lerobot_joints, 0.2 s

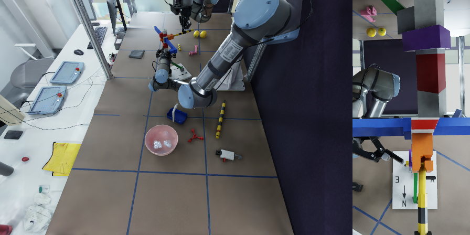R joints 34 -38 127 -135 109 36, 359 -95 359, 8 4 -100, 50 -86 0, 11. L joints -39 -139 -52 -223 -117 -209, 475 -5 286, -5 -100 0, 100 -5 -1, 57. Camera 360 1117 1016, 3 -58 -82, -100 -4 -2
{"right_j1.pos": 33.8, "right_j2.pos": -38.1, "right_j3.pos": 126.6, "right_j4.pos": -134.8, "right_j5.pos": 109.2, "right_j6.pos": 36.3, "right_grip.pos": 13, "left_j1.pos": -39.0, "left_j2.pos": -138.5, "left_j3.pos": -52.3, "left_j4.pos": -222.9, "left_j5.pos": -117.4, "left_j6.pos": -209.1, "left_grip.pos": 65}

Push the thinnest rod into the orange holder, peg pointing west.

{"right_j1.pos": 34.1, "right_j2.pos": -37.9, "right_j3.pos": 126.1, "right_j4.pos": -134.6, "right_j5.pos": 109.3, "right_j6.pos": 36.1, "right_grip.pos": 0, "left_j1.pos": -39.0, "left_j2.pos": -138.5, "left_j3.pos": -52.3, "left_j4.pos": -222.9, "left_j5.pos": -117.4, "left_j6.pos": -209.1, "left_grip.pos": 65}
